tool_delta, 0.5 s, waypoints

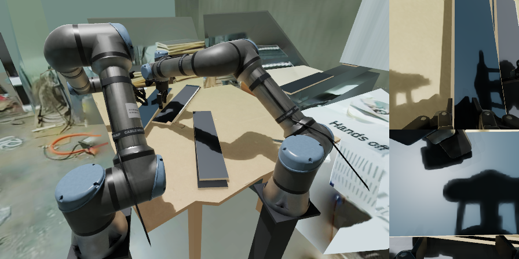R -197 541 1147, -5 100 0, 15 1 99, 88. L -314 512 1158, 49 77 41, 86 -49 -12, 29. Camera 584, 0 53 85, 100 0 0

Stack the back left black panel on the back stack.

R478526493500502503499 L519531530497498503499
